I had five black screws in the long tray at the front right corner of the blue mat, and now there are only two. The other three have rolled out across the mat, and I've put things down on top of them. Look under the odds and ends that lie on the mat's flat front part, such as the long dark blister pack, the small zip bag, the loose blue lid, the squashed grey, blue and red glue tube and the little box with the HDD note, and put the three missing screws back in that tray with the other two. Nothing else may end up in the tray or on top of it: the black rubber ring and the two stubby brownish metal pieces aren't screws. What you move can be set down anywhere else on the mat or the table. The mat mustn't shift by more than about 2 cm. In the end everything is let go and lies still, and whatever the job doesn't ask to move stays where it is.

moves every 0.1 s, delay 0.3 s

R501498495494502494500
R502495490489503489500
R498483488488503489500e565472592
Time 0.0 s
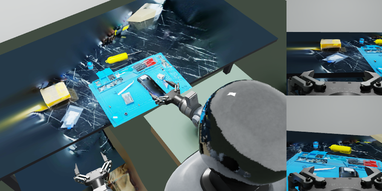C554 R512751449438525574576497565103e611748322 L439755360458530586589497545104e521732220

R499484488488504489500e592442642
R506496484484504483500e581421658
R510504478479505479500e550412652
R518507478476506476500e523413636
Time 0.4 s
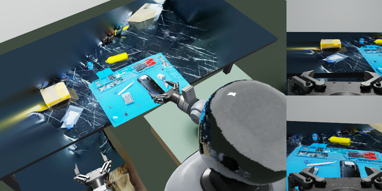C554 R511747447443539572578499562103e615745334 L439755360458530586589497545104e521732220

R524507478475507474500e502420616
R527503480475507474500e486432595
R526497482475507476500e474445575
R521492484477507480500e477429573
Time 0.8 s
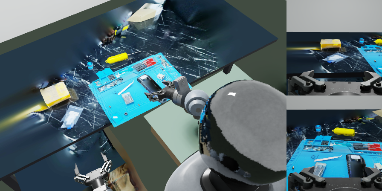C554 R507745442449557565580503560103e629729371 L439755360458530586589497545104e521732220

R514488487478506483500e481411569
R511488498488505490500e489435544
R507490510499503496500e497472515
R503500502
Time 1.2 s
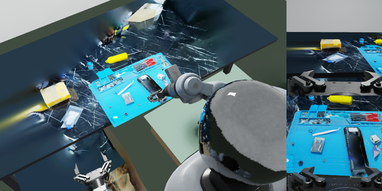C554 R512747434469584545584502554103e624710395 L439755360458530586589497545104e521732220

hold
hold
hold
R499506507499500499500
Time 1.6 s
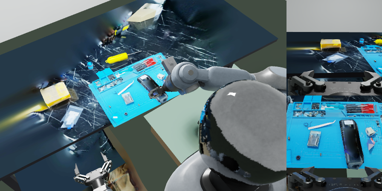C554 R514744435476588541586500551103e621696405 L439755360458530586589497545104e521732220

R498512514498499499500
R496525529496499497492e495490506
R496535540494498496492e489488509
R497539551494498495488
R497542553493499495492
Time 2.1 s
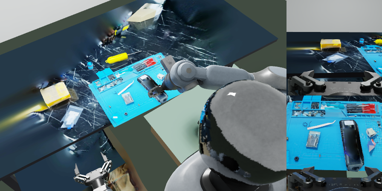C554 R513748438476589539585500553103e620695406 L439755360458530586589497545104e521732220

R498540552494499495490
R501536554496499494493
R502527542498499495495e460455515
R504519531499500496500e467471509
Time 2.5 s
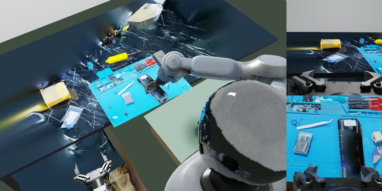C554 R509764454479594528582502557091e613685411 L439755360458530586589497545104e521732220

R503509516
R502502507
R500499502
hold
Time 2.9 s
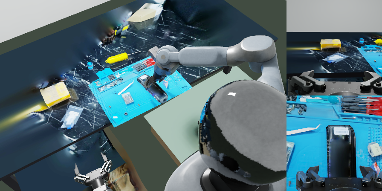C554 R509775468483596523581500559085e600669417 L439755360458530586589497545104e521732220

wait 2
R500503500
R500506499
R500507499
R500508499e490487502
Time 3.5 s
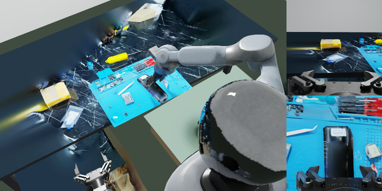C554 R509775469484596523581500558085e599668418 L439755360458530586589497545104e521732220

R500507500e488484502
R501504502
R501505501
R500507500
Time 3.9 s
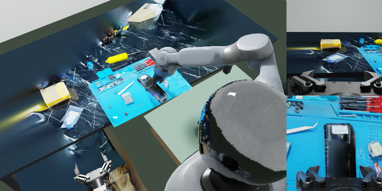C554 R509778468483596523581500559085e597667418 L439755360458530586589497545104e521732220

R500506500e491490501
R500504500e489486501
R500501502
R500503501
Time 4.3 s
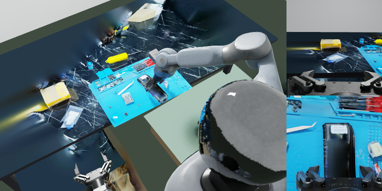C554 R509780468484596523581500558085e595665418 L439755360458530586589497545104e521732220

R500504500
R500505500e491492500
R500505500e489490500
R500500500
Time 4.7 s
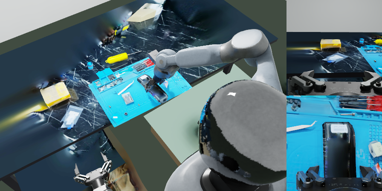C554 R509781468484596523581500558085e593662418 L439755360458530586589497545104e521732220

hold
hold
hold
R500499499500500500469
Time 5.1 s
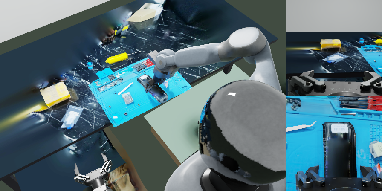C554 R509782468484596523581500559086e590659418 L439755360458530586589497545104e521732220

R500497499500500500469
R500498499500500500476
R500500499499500500488
R500501499499500500488
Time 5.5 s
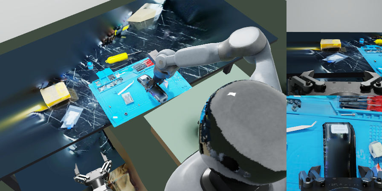C554 R509781469484596524581499558073e590659418 L439755360458530586589497545104e521732220

R500500500500500500488
R500496500
R500491500
R500480500e499480498
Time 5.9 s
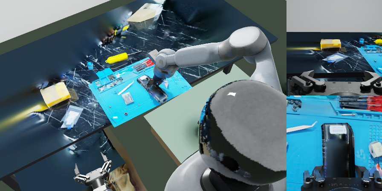C554 R509781468484596523581500558067e590658418 L439755360458530586589497545104e521732220

R500472500e500474497
R498479501
R498493499
R501501499
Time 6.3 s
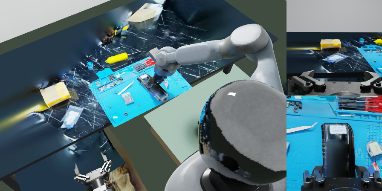C554 R510776468484596523581500558067e591655418 L439755360458530586589497545104e521732220

hold
hold
R509497506
R517495513
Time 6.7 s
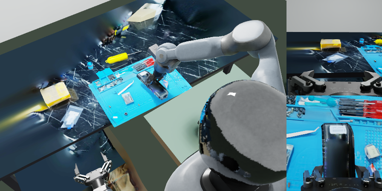C554 R509772468484596524581500558067e591651417 L439755360458530586589497545104e521732220

R534491529500502500490
R545489539500503500490e519491497
R554491548501505500490e519493496
R555494549501504500490
R556498548501504500490
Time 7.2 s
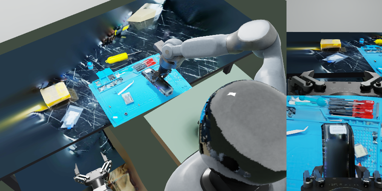C554 R518771475484596522581500558067e596651417 L439755360458530586589497545104e521732220

R558500549501504500490
R554506544501504499490e490501502
R551510544501504498490e487510504
R530519529
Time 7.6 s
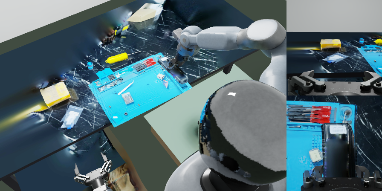C554 R539769493484596523584501555067e601650416 L439755360458530586589497545104e521732220

R519528516
R505525505
R502518502
R499507502501500501514e490501501
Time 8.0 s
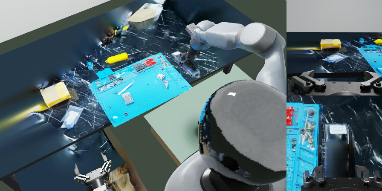C554 R555775506486596524586500552067e598654417 L439755360458530586589497545104e521732220

R498502501500500501512e492497501
R501500500500500499510
hold
hold
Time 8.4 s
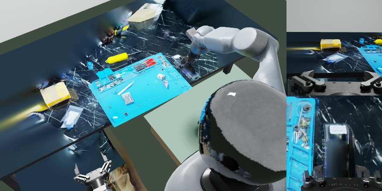C554 R556781506485596524586500551072e594658418 L439755360458530586589497545104e521732220

hold
hold
R499493500
R499487500
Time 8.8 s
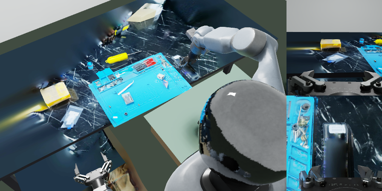C554 R556781506486596524586499551078e594657418 L439755360458530586589497545104e521732220

R500478501
R502473500
R501482500e498483498
R501495500e494491499
R502502498
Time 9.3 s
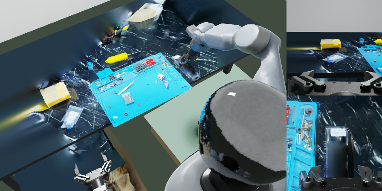C554 R556775506486596524586500551078e595654417 L439755360458530586589497545104e521732220

hold
hold
hold
hold
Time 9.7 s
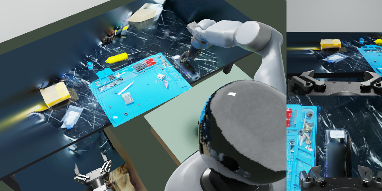C554 R556772506486596524586500551078e594650417 L439755360458530586589497545104e521732220

R490500495500494500494
R481500489500489500494
R462499478499479499481
R449499469498472499484
R439498464497468498474
R441498464497467496482e457493497
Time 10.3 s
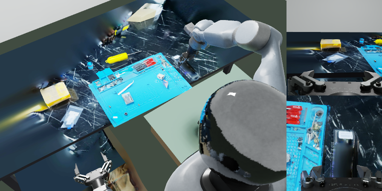C554 R551772503483596523579499561072e592649417 L439755360458530586589497545104e521732220

R440498465498467495473e452496495
R442497468499468495481
R447504471499468494476
R452511474500468493484
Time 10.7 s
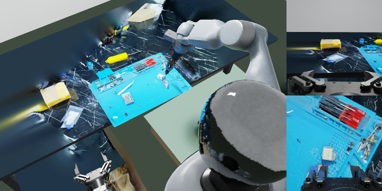C554 R526771488479597510543500590043e578647416 L439755360458530586589497545104e521732220

R469519484500476494490
R484522493501484496500
R498515501501493497500e496518501
R499505501e502508502
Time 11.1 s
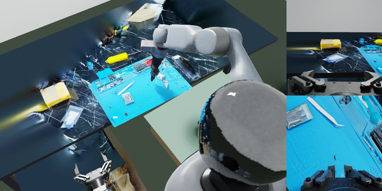C554 R505774475486599500499500600018e560650413 L439755360458530586589497545104e521732220

R498498502
R500499502
hold
hold
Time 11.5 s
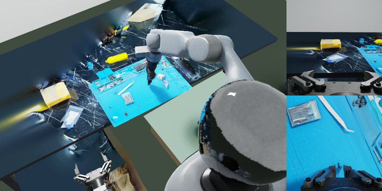C554 R503779474489599499489500599016e556656412 L439755360458530586589497545104e521732220

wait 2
R499502499
R497505497
R497504497
R498503498
R499503499
R499504499
R499503500e506504503
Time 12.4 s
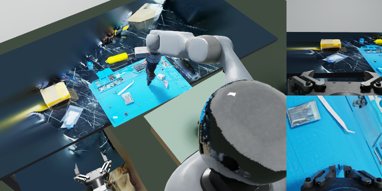C554 R502780474489599499489500599016e555657412 L439755360458530586589497545104e521732220

R500503500e507504503
R500500500
hold
hold
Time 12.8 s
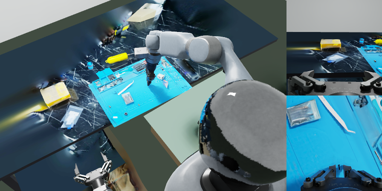C554 R502781474489599499489500599015e556658413 L439755360458530586589497545104e521732220

hold
R500502500500500500490
R500504500500500500490
R500504500500500500494
R500502499
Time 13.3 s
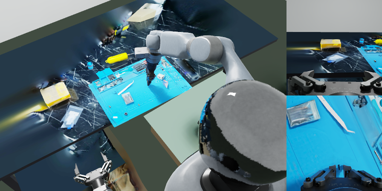C554 R502781474489599499489500599014e557658413 L439755360458530586589497545104e521732220

R500502498
R501502498
R500498498
R500493498
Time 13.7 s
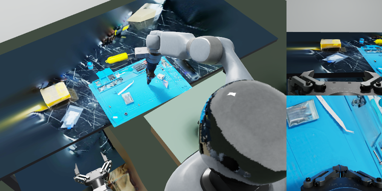C554 R502781474489599500489499599003e557658413 L439755360458530586589497545104e521732220

R509481499
R517470502
R513478503
R504493499e508495502
R501502496e504503502
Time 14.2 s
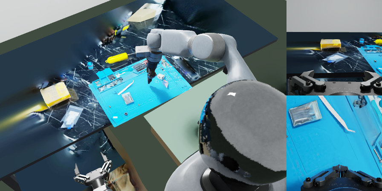C554 R504776474489599499489500599003e559655413 L439755360458530586589497545104e521732220

R500501498
hold
hold
hold
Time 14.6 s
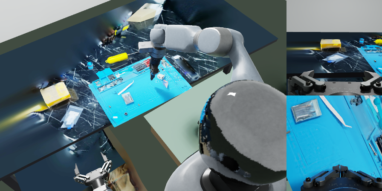C554 R507772474489599499489499599003e563650414 L439755360458530586589497545104e521732220

hold
R508500501500504500500
R517500502500508501500
R536499505500516503500
R549499505500522504500
R559499505499526504500
R558499502499526504500
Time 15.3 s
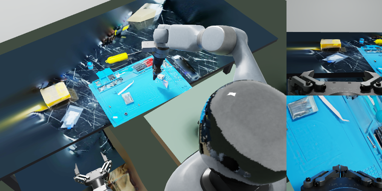C554 R512772476488599501498499600003e568649415 L439755360458530586589497545104e521732220

R550500502500523503500
R541502501500520503500
R521512499501516503500
R510522499501515502500e501505501
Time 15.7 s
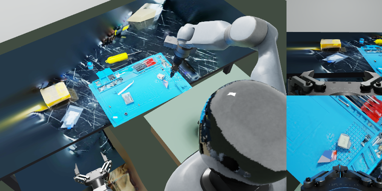C554 R535772480484598507535499594003e589644416 L439755360458530586589497545104e521732220

R501522495499508501500e487503502
R503516498500503499500
R501507501501501500511
R500502501500500500511
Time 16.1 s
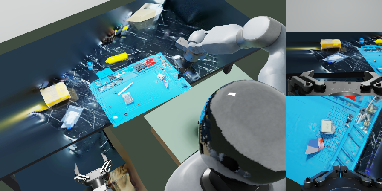C554 R543777481482598512555500583003e598644415 L439755360458530586589497545104e521732220

R500500500500500500508
hold
hold
hold
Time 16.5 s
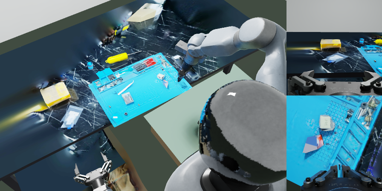C554 R544780480483598512557500582011e596645416 L439755360458530586589497545104e521732220

hold
R499494500
R500488500
R500479501500500500514e494480495
R501475500500500500514e492475494
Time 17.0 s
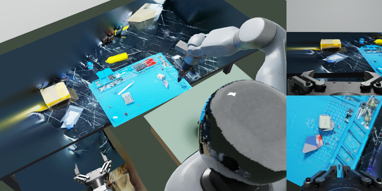C554 R544780480483598512557500582012e595645416 L439755360458530586589497545104e521732220

R500482501501499500510
R500494500
R501501498
hold
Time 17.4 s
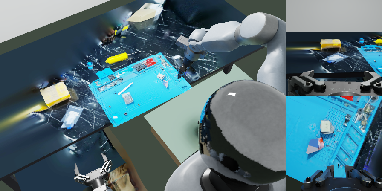C554 R544772481482598513557500582024e594639414 L439755360458530586589497545104e521732220

hold
R494501501500500500505
R486500504500500501505
R470498509501500502515
R459497514502500503512e466505502
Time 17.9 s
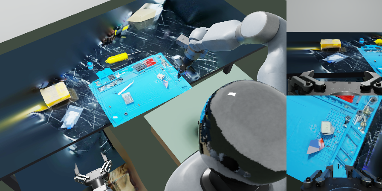C554 R544772481482598513557500582026e593638414 L439755360458530586589497545104e521732220

R454500515503500503519e462508502
R458502517503500502513
R472507512502500502508
R482510508
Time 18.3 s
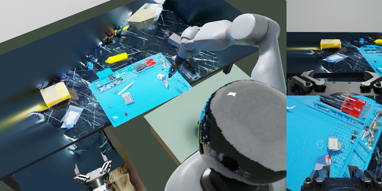C554 R531771483479597514557501582040e586640415 L439755360458530586589497545104e521732220

R494508504
R496502502e492501499
R498498502e494497499
R500498502
